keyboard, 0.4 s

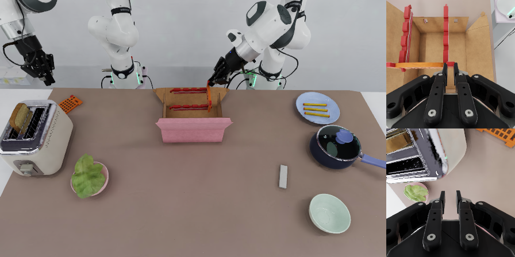R -535 657 683, 26 89 -38, 25 32 91, 21. L 84 673 706, -58 81 -2, -2 1 100, 13. Camera 900, 1 81 58, 100 -2 0

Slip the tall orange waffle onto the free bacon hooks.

R> a37 f20 w18 e4 l7 L> x13
